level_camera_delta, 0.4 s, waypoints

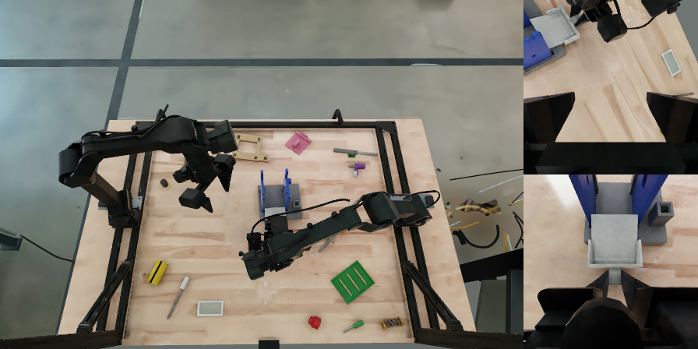R 58 994 241, -4 87 49, 100 0 7, 16. L -113 813 300, 27 86 -43, -46 -28 -84, 79. Camera 1027, 1 91 42, 100 -1 0

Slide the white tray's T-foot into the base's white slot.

R500502507501500500484 L500500500500500500501
